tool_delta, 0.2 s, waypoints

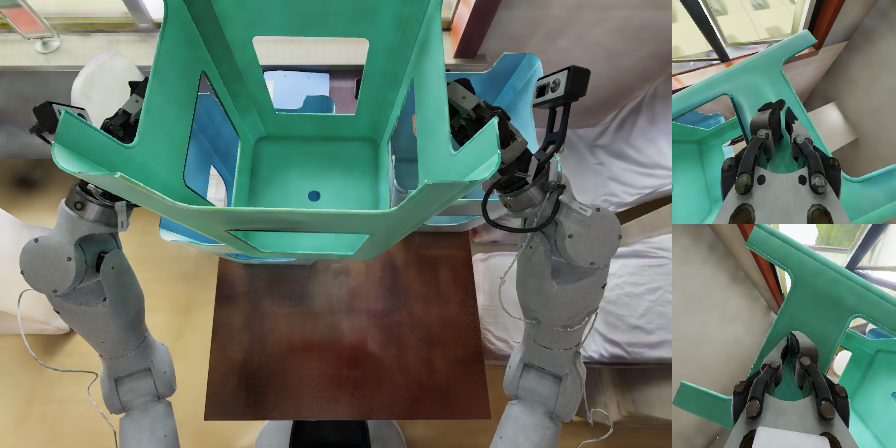R 138 405 306, -67 -37 64, -10 90 42, 0. L -229 409 309, 48 -41 78, -11 -91 -41, 0. Camera 1205, 0 95 31, 100 0 0

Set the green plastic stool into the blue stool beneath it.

R470507534501498500500 L509500503498498500500
